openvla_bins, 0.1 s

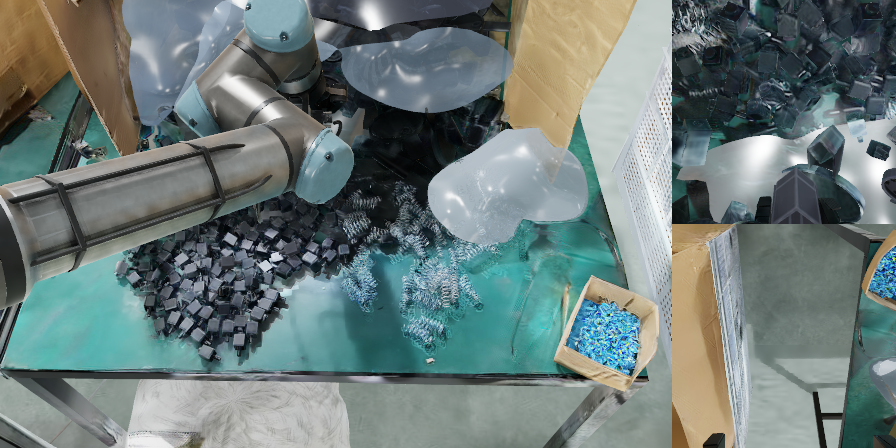R 575 -62 529, 8 11 99, -100 -2 8, 88. L -46 -180 983, 6 17 98, -100 0 6, 32. Camera 842, -5 -57 -82

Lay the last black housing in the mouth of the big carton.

128 128 128 128 128 128 255 128 131 132 124 128 127 1
